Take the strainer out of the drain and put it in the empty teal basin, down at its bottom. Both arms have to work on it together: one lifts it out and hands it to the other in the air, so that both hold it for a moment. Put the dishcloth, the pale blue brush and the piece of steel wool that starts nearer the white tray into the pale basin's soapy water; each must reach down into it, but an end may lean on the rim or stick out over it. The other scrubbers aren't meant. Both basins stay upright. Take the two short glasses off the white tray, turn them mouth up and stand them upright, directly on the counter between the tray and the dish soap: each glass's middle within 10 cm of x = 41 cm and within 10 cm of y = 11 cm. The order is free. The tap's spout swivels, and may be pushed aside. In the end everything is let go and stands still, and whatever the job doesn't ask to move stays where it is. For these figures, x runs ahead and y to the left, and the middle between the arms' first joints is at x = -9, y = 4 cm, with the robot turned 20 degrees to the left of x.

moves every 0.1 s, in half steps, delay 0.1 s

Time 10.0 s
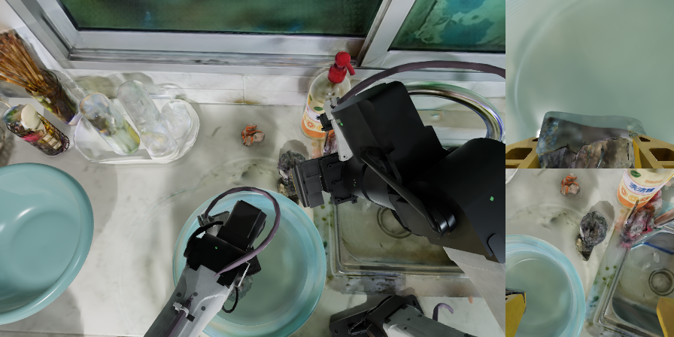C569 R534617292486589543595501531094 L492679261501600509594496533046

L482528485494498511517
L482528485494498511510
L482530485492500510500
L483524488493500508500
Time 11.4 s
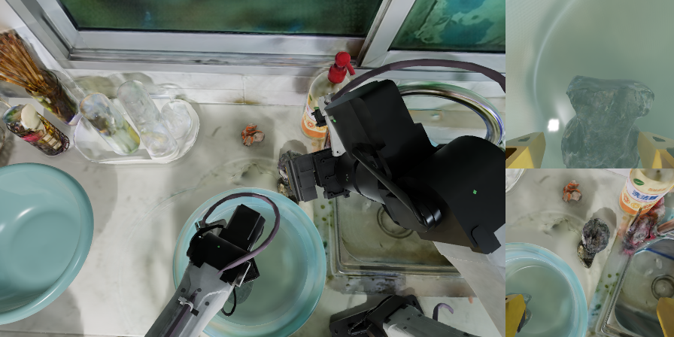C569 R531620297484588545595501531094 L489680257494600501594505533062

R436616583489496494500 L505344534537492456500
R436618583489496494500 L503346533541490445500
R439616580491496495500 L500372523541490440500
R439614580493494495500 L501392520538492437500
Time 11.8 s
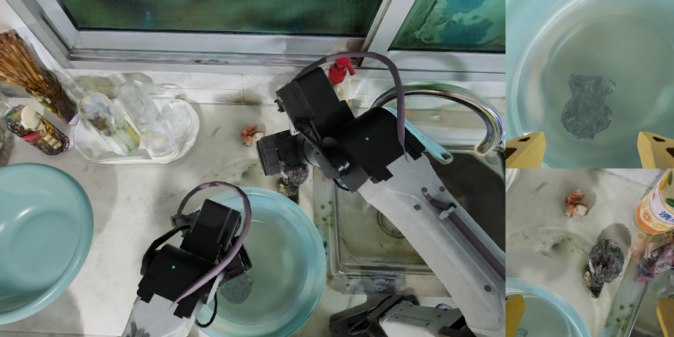C569 R520638312485589543595501531094 L486661261511598519590482539062

R441618574491494495495 L502414518538496435509
R445620569491494497495 L500436506534498436509
R450608561492496497492 L502446501532500435509
R454592556496496499494 L506442500534500436505
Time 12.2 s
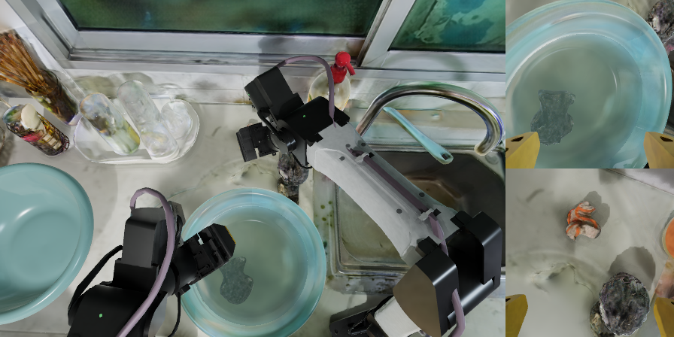C569 R511659325487591538595500532089 L482649266535584542576448539071

R461566550500496500494 L508440501536502434508
R463546548 L507436498535500434506
R469526538505496504500 L506438496533500433508
R474514531505496504500 L506436494531500431505
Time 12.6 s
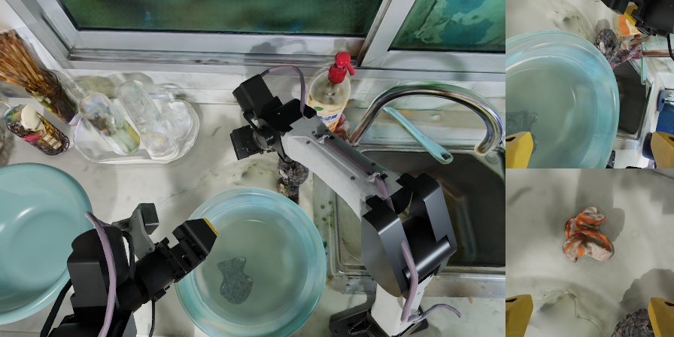C569 R506673332488593535594500533082 L479642270553559562555421528081

R482502521 L505438491530502430507
R485494518 L504442489525502430505
R486490516 L505452485517504436506
R486490516 L506464483507506439500
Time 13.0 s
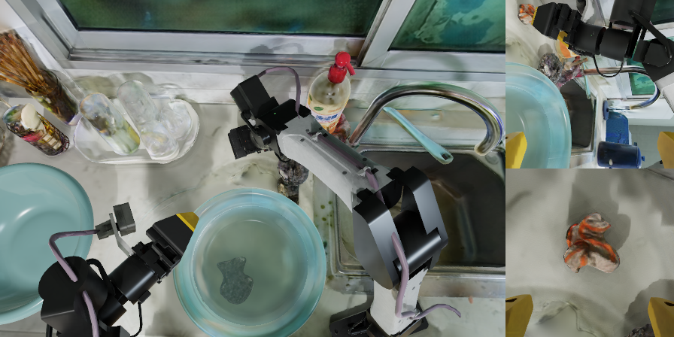C569 R505675333487593535594500533082 L476634273560526575532406507089

R490494511 L504476484499506451500
R494500504 L503488486492506459500
L503498491489506473500
L503498491489506483500
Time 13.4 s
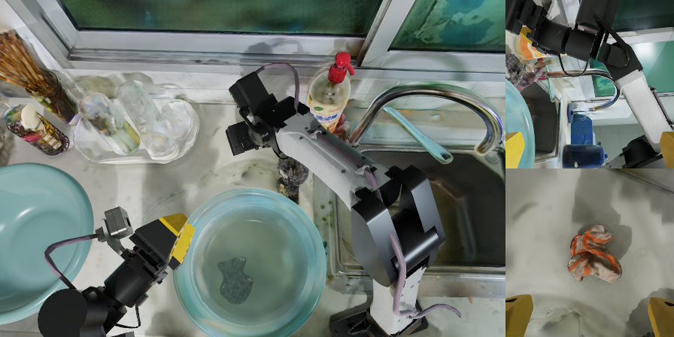C569 R504674335486592537594501534082 L476629273564502577508400497092

L503498492493506491500
L503494492498504495500
L503494492
L503494492
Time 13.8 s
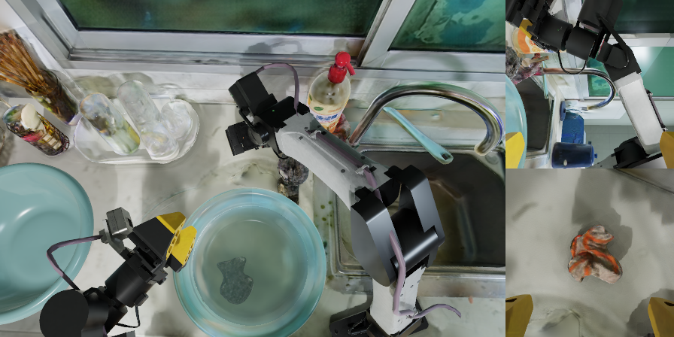C569 R503674335486592537594501534082 L476629273564502577502400501092

L503494492
L503494492
L502494494
L501496496
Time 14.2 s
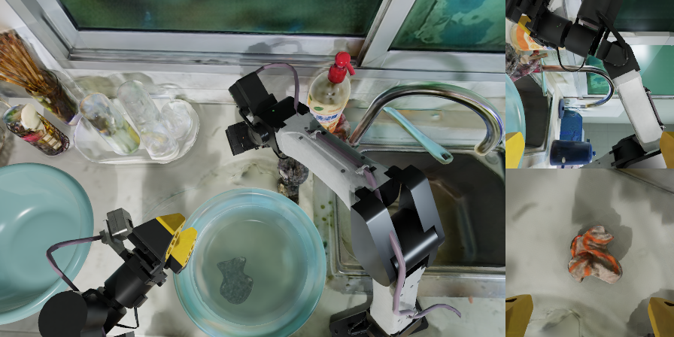C569 R503674335486592537594501534082 L477629272565502576501400501092

hold
hold
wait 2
R500518511
R500538519
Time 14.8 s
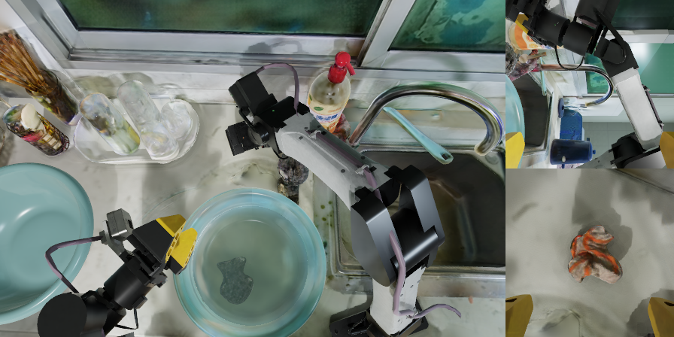C569 R503674335486592537594501534082 L477628272566501576501400500092

R496560522
R502572524
R503568522
R503560522
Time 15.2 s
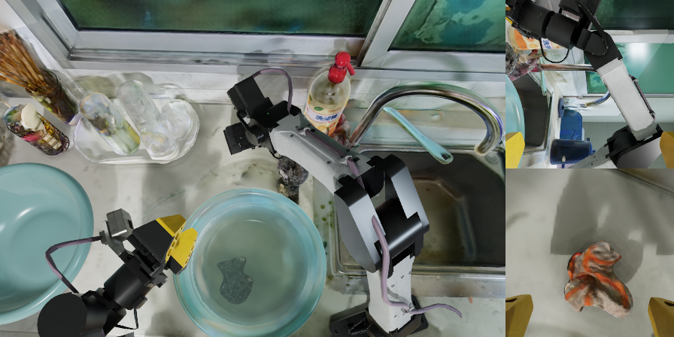C569 R501682339485591538594501534082 L477628272566501576501400500092

R500542517
R499526515
R503512510
R504504508
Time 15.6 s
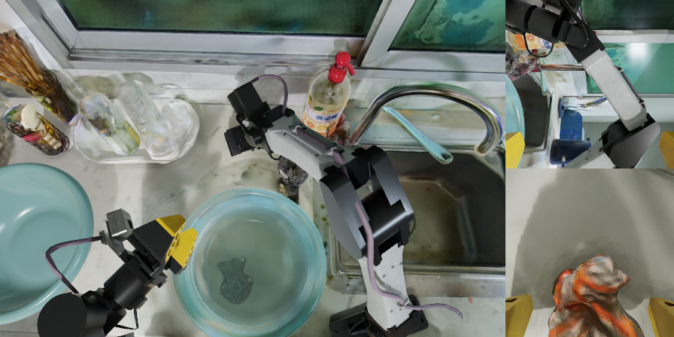C569 R501691342486592537594501534082 L477628272566501576501400500092

R505502504
R506502502
R506502502498500499495
R504502501498500499495
R504502499498500499492
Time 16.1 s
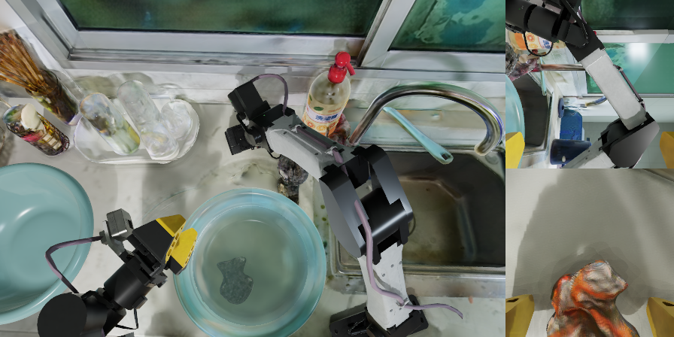C569 R501691343486592537594501534079 L477628272566501576501400500092

R503502497499500497492
R501502496499500497492
R501502496498500499492
R499502497500500500492
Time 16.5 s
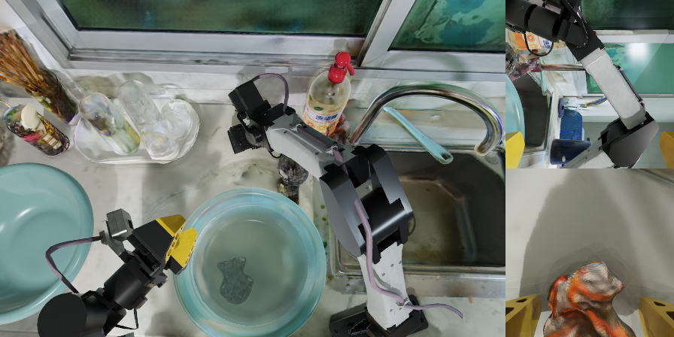C569 R501691343486592537594501534067 L477628272566501576501400500092

R499502497500500500492
R501502498500500500492
R499502497500500500492
R499502497500500500492
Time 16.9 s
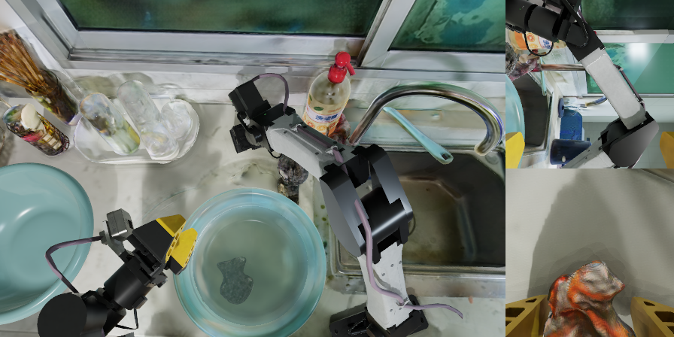C569 R501691343486592537594501534055 L477628272566501576501400500092

R501502498500500500492
R501502498500500500492
R501502498500500500492
R501502498500500500492
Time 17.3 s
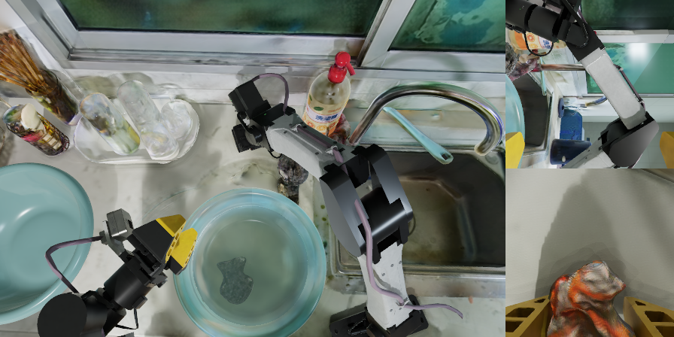C569 R501691343486592537594501534046 L477628272566501576501400500092

R501502498500500500492
R501502496500500500492
R501502496498500499495
R503502497498500499495
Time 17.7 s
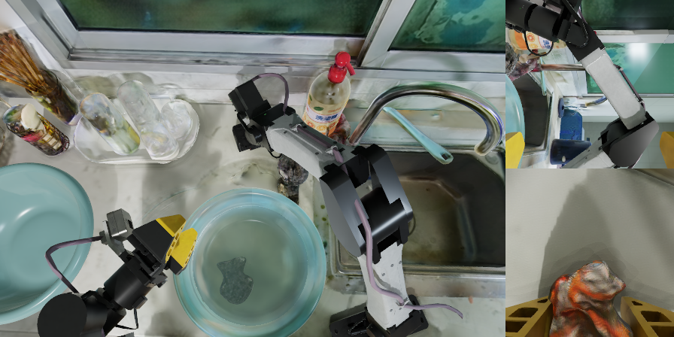C569 R501691343485592537594501534043 L477628272566501576501400500092

R503502497498500499506
R501502496
R501502496
R501502496
